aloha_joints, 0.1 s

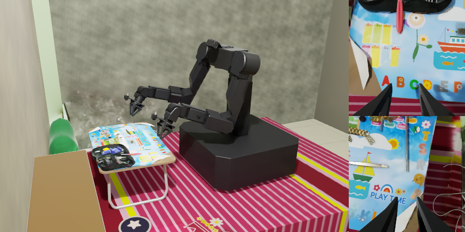R joints -17 21 -5 -85 -23 13 74, 604 -343 83, 50 6 -86, 11 -99 -1, 28. L joints 12 9 -17 94 -11 17 -79, 563 71 82, 50 1 -86, 1 -100 0, 39. Torso joints 300. Base. Camera 1146 1595 796, -38 -86 -34, -92 40 0
[0.216, 0.158, -0.302, 1.645, -0.193, 0.292, -1.385, 0.39, -0.304, 0.366, -0.088, -1.476, -0.395, 0.225, 1.295, 0.28, 0.300, 0.000, 0.000, 0.000]

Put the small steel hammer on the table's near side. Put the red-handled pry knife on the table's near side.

[0.216, 0.158, -0.302, 1.645, -0.193, 0.291, -1.385, 0.39, -0.304, 0.366, -0.089, -1.476, -0.395, 0.225, 1.296, 0.28, 0.300, 0.010, 0.001, 0.003]
